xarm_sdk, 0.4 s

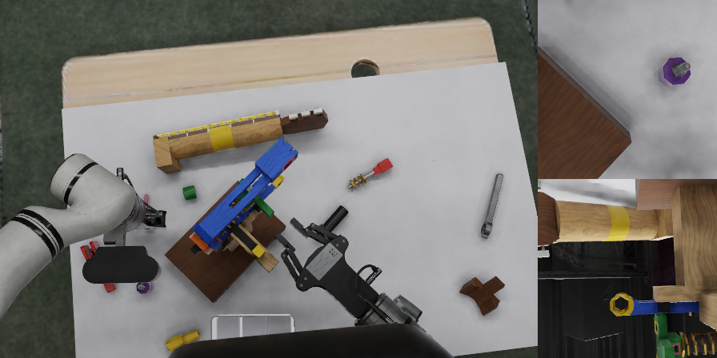R 224 -24 220, 77 63 -5, -63 77 1, 22. L 286 205 29, 0 0 -100, 11 99 0, 19. Camera 147 14 1018, 19 -2 -98, -11 -99 0
right.set_servo_cartesian([223.8, -24.1, 219.5, 165.4, 86.8, -155.2])
right.set_gripper_position(292)
left.set_servo_cartesian([286.2, 204.8, 29.3, 179.8, -0.2, 173.5])
left.set_gripper_position(254)

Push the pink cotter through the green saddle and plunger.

right.set_servo_cartesian([223.8, -24.1, 219.5, 165.5, 86.7, -155.2])
right.set_gripper_position(288)
left.set_servo_cartesian([285.7, 203.2, 17.9, 179.8, -0.1, 173.3])
left.set_gripper_position(250)
